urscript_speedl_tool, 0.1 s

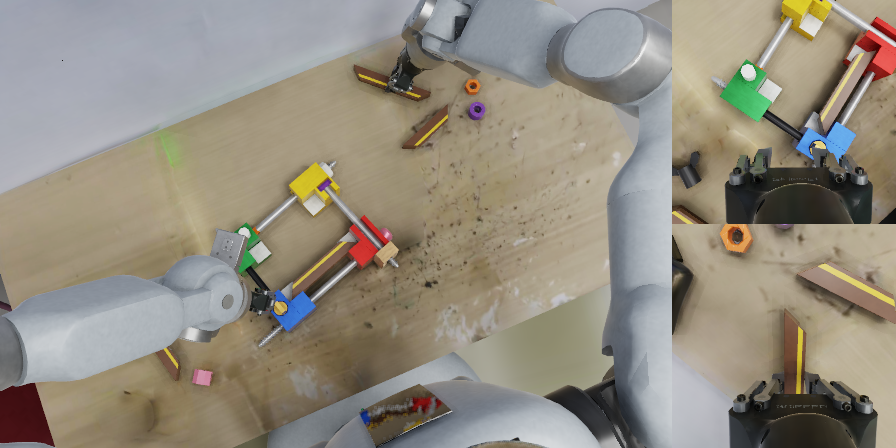R 106 1217 548, -24 97 9, -36 0 -93, 24. L -137 1140 131, 12 99 11, 96 -8 -27, 50. Camera 1239, 0 98 22, 100 0 0

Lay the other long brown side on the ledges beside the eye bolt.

speedl(in_tool([0.000, 0.000, 0.000, 0.00, 0.00, 0.00]), a=5) # right
rq_move(255) # right
speedl(in_tool([-0.083, -0.115, -0.018, 0.07, -0.11, -0.68]), a=5) # left
rq_move(130) # left
